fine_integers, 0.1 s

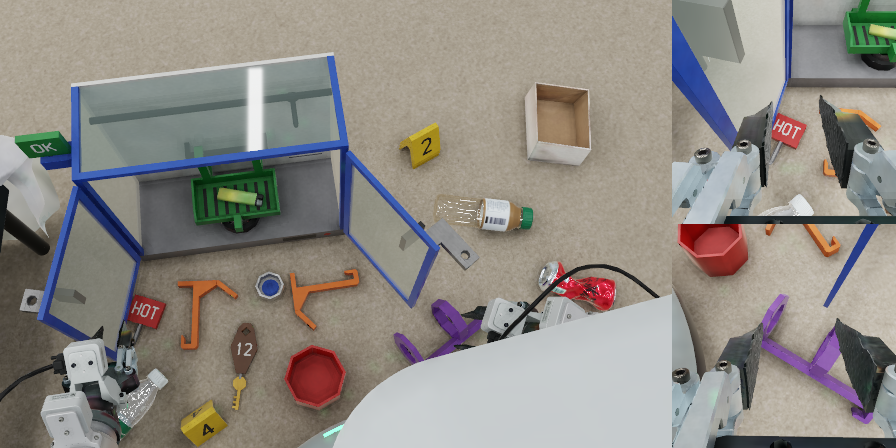R 251 -163 191, 37 50 -79, 80 -59 0, 47. L 374 317 222, 80 -8 -59, -10 -99 -1, 31. Camera 103 66 1172, 34 -9 -94, -25 -97 0
25077,-16313,19082,-24289,-12257,-8387,4734,37426,31704,22174,27619,-1495,14033,3111

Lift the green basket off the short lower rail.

25078,-16306,19083,-24283,-12266,-8389,4837,39966,26813,19610,27429,-1449,14238,6018
